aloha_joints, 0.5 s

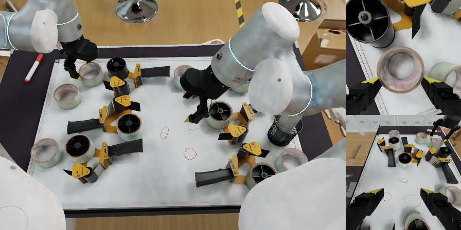R joints -124 63 -29 128 -42 70 13, 607 -67 175, 0 47 -88, 100 0 0, 86. L joints 113 42 36 74 51 43 10, 865 299 57, 0 1 -100, -94 35 0, 83. Camera 156 -15 894, 51 -1 -86, -2 -100 0
[1.980, 0.734, 0.633, 1.300, 0.891, 0.751, 0.170, 0.95, -2.156, 1.102, -0.514, 2.233, -0.737, 1.228, 0.235, 0.99]

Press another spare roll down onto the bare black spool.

[2.132, 0.861, 0.443, 1.389, 0.879, 0.637, 0.180, 0.55, -2.156, 1.102, -0.514, 2.233, -0.737, 1.228, 0.235, 1.00]
